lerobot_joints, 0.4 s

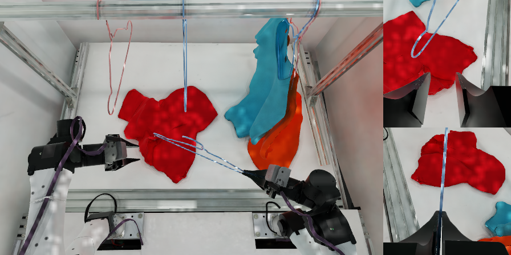R joints 16 25 29 -26 -48 -24, 159 -144 217, 41 88 -24, 91 -39 14, 4. L joints 8 68 62 -74 65 86, 220 199 239, 20 -89 -42, -98 -16 -13, 36. Camera 58 37 900, 35 -2 -94, -1 -100 1
{"right_j1.pos": 15.5, "right_j2.pos": 24.8, "right_j3.pos": 28.6, "right_j4.pos": -25.8, "right_j5.pos": -48.0, "right_j6.pos": -24.3, "right_grip.pos": 4, "left_j1.pos": 8.3, "left_j2.pos": 68.3, "left_j3.pos": 62.5, "left_j4.pos": -73.9, "left_j5.pos": 65.0, "left_j6.pos": 85.6, "left_grip.pos": 40}

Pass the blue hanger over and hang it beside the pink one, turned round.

{"right_j1.pos": 4.4, "right_j2.pos": 25.3, "right_j3.pos": 24.5, "right_j4.pos": -30.1, "right_j5.pos": -67.0, "right_j6.pos": -37.6, "right_grip.pos": 0, "left_j1.pos": 4.4, "left_j2.pos": 71.0, "left_j3.pos": 61.1, "left_j4.pos": -78.3, "left_j5.pos": 68.5, "left_j6.pos": 92.4, "left_grip.pos": 40}
